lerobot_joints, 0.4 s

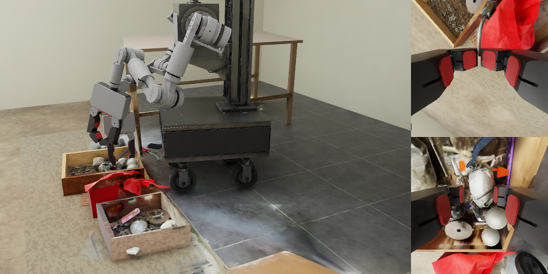R joints 131 -110 62 26 11 -68 -68, 486 -191 46, -1 11 -99, -99 -14 0, 85. L joints -114 -90 149 -106 -9 104 60, 554 179 298, 29 -11 -95, -77 56 -30, 2. Torso joints 131. Base. Camera 333 1919 949, -15 -93 -34, -99 16 0
{"right_j1.pos": 131.4, "right_j2.pos": -110.4, "right_j3.pos": 62.4, "right_j4.pos": 25.7, "right_j5.pos": 10.5, "right_j6.pos": -68.1, "right_j7.pos": -68.5, "right_grip.pos": 80, "left_j1.pos": -113.8, "left_j2.pos": -90.2, "left_j3.pos": 148.8, "left_j4.pos": -105.7, "left_j5.pos": -9.2, "left_j6.pos": 103.7, "left_j7.pos": 60.2, "left_grip.pos": 2, "t1.pos": 131.0, "forward.pos": 0.0, "left.pos": 0.0, "turn_left.pos": 0.0}

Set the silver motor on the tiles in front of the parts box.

{"right_j1.pos": 133.9, "right_j2.pos": -111.5, "right_j3.pos": 62.3, "right_j4.pos": 18.5, "right_j5.pos": 11.3, "right_j6.pos": -63.0, "right_j7.pos": -69.1, "right_grip.pos": 80, "left_j1.pos": -113.8, "left_j2.pos": -90.2, "left_j3.pos": 148.8, "left_j4.pos": -105.7, "left_j5.pos": -9.2, "left_j6.pos": 103.7, "left_j7.pos": 60.2, "left_grip.pos": 1, "t1.pos": 131.2, "forward.pos": 0.0, "left.pos": 0.0, "turn_left.pos": 0.0}
